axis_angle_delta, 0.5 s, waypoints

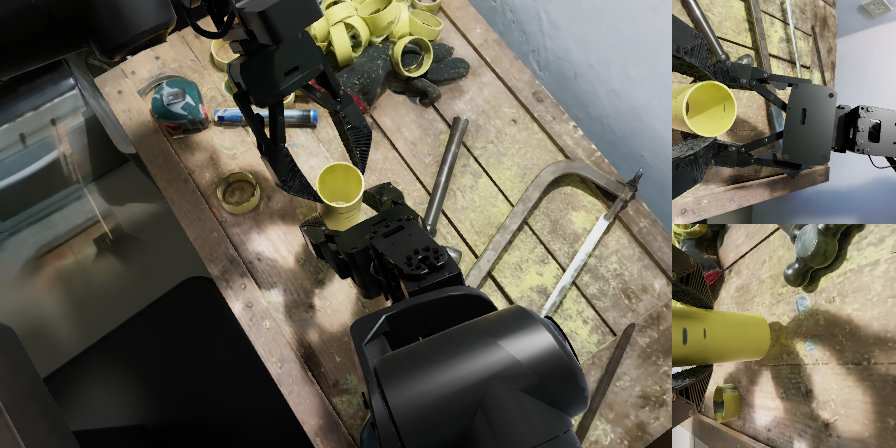R 337 28 82, 12 66 -74, -98 17 0, 52. L 336 28 141, -1 -76 -65, -100 1 1, 50. Camera 198 -149 707, 18 24 -95, 80 -60 0

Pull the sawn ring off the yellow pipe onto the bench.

right position: 0.0 0.1 0.1; rotation: 0.49 0.67 0.56 0.1; gripper: 1.0
left position: 0.0 0.0 1.6; rotation: -0.04 -1.00 0.01 0.5; gripper: 0.9
